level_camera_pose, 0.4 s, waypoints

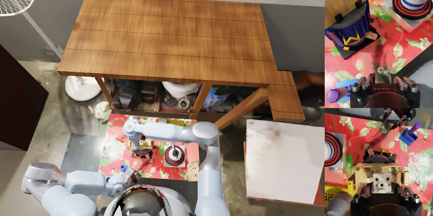R -123 1175 350, 0 100 10, -100 1 -9, 46. L -132 1325 172, 28 91 31, 75 0 -66, 34. Camera 1362, 2 89 45, 100 -2 0
R469794338500600510400501491046 L467831293528591531575500434034

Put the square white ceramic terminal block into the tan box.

R469805337500600509400501492000 L467833294528591532575500434034
